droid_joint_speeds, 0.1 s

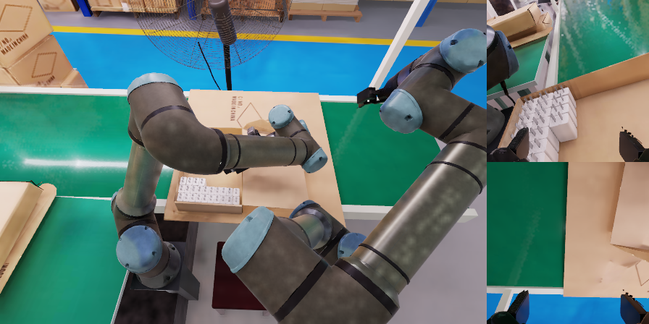R joints 45 -127 111 -96 -69 -42, 378 -359 417, 49 2 -87, -3 100 0, 88. L joints 27 -63 94 -59 -77 -325, 333 88 139, -18 87 -46, 91 -2 -40, 87. Camera -193 14 945, 56 1 -83, 3 -100 1

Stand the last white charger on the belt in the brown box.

done
